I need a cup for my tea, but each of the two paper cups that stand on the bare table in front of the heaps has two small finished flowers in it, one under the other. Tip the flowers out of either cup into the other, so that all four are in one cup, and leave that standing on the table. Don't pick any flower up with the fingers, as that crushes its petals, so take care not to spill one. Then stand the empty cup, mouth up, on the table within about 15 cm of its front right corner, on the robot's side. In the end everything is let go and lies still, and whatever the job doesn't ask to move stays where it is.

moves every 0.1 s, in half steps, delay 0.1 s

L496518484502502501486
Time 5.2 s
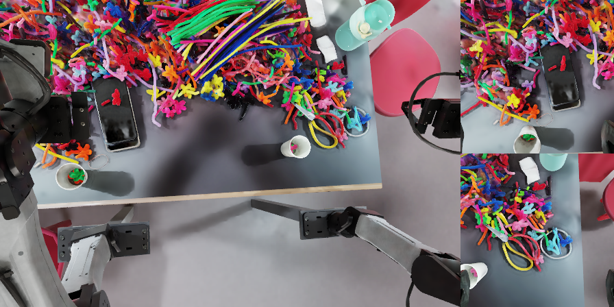C576 R633637288497587549600500505098 L458640281499589545600500502098

L490534466504504499486
L487556441513508499493
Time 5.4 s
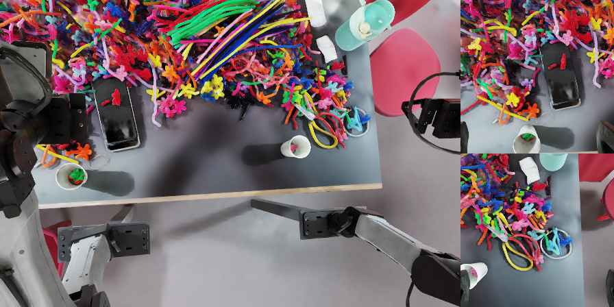C576 R633637288497587549600500505098 L458641281499589545600500502091

L483564425521512499500
L488580414523518500500
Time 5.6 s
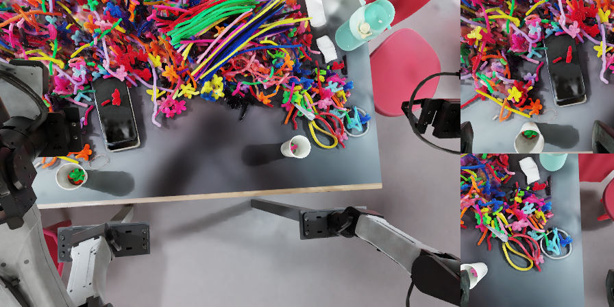C576 R633637288497587549600500505098 L455649275499589546600499504085

L492590415525524500500
L496600420527530499500
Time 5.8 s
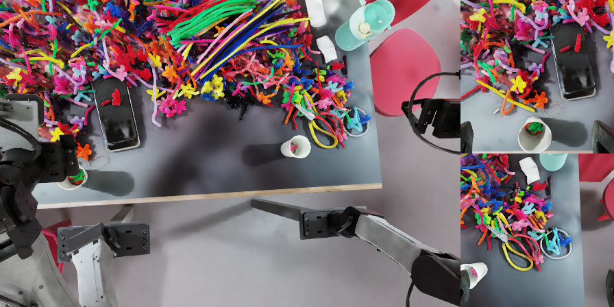C576 R633637288497587549600500505098 L452657266499587550600498506085

L501600428533536501500
L508594446538542504500
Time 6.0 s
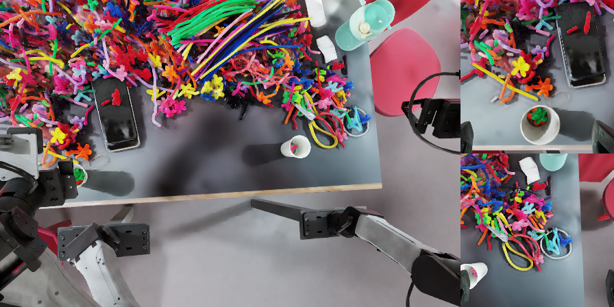C576 R633637288497587549600500505098 L450667257501585553600495506085

L515586460543546509500
L520564480543544511500
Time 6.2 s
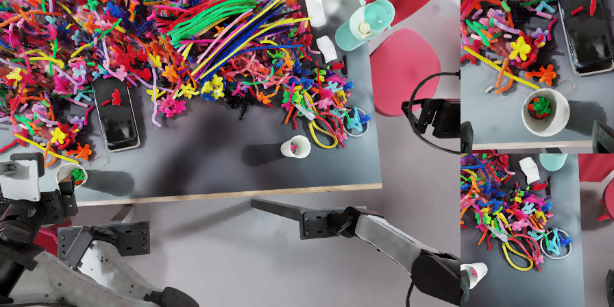C576 R633637288497587549600500505098 L449675252504583556600492505085

L516546494541542517500
L509518506533534517500
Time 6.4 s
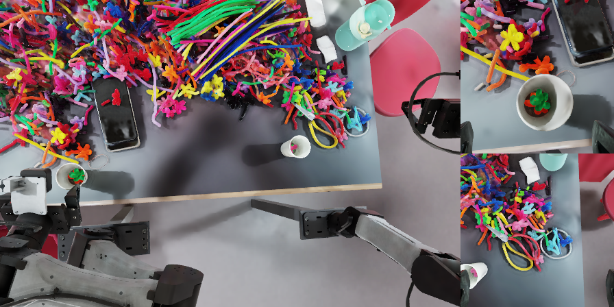C576 R633637288497587549600500505098 L450683248508578562600491498085

L508502510525524515500
L505490514517516513500
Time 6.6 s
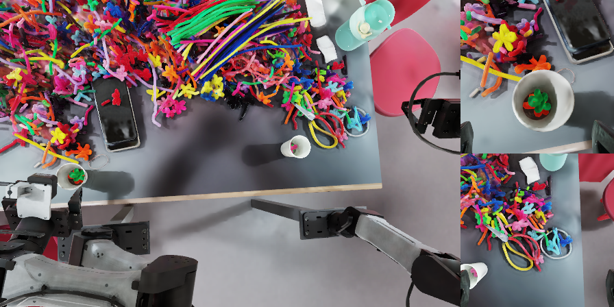C576 R633637288497587549600500505098 L450686247512574567599494488085

L505492512512508507500
L504492509512504503500
